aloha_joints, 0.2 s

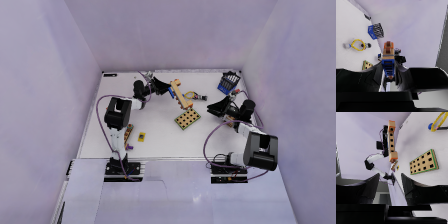R joints -13 76 27 42 -70 66, 293 -200 198, 54 84 -5, 22 -20 -96, 68. L joints -14 122 69 60 49 -85, 458 34 196, 44 -89 8, -19 -1 98, 31. Camera -178 27 953, 51 1 -86, 0 -100 -2
[-0.248, 2.128, 1.198, 1.051, 0.861, -1.487, 0.38, -0.232, 1.333, 0.471, 0.735, -1.229, 1.159, 0.83]

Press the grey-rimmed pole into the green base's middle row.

[-0.242, 2.129, 1.187, 1.127, 0.875, -1.518, 0.00, -0.121, 1.501, 0.569, 0.983, -1.124, 1.321, 0.82]
